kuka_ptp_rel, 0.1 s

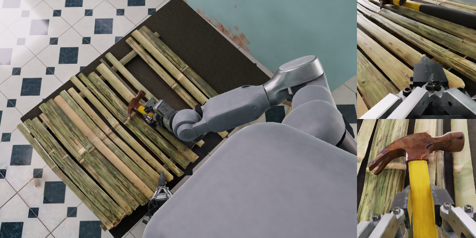R joints -40 46 -41 101 72 -12 47, 441 -118 51, 63 13 -76, 20 -98 0, 25. L joints 50 -53 74 -84 -15 -36 -51, 228 -4 38, 76 -60 -26, -62 -79 0, 1. Camera 103 25 1127, 21 -19 -96, -68 -73 0

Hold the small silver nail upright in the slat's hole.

R: PTP_REL {A1 -0.06, A2 0.03, A3 -0.05, A4 -0.19, A5 -0.12, A6 0.16, A7 -0.11}
R: GRIP(0.0)
L: GRIP(0.0)
